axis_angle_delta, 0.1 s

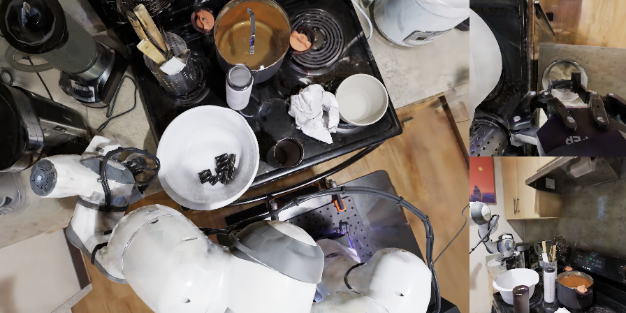R 480 443 48, 0 -15 -99, -4 99 -15, 53. Camera 351 167 916, 6 -3 -100, -37 -93 0

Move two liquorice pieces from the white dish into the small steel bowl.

position: 0.4 0.8 -0.8; rotation: 0.78 -0.40 0.48 0.8; gripper: 1.3
